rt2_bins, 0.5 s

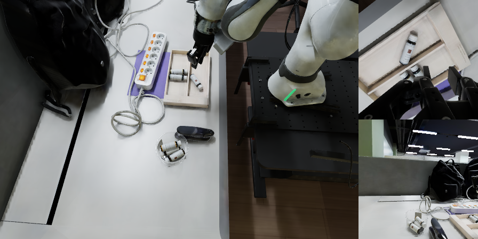R 364 -5 182, 12 7 -99, 55 82 13, 30. Camera 383 585 875, 4 -45 -89, -100 -7 -1

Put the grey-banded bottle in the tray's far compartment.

0 123 114 88 132 131 93 168
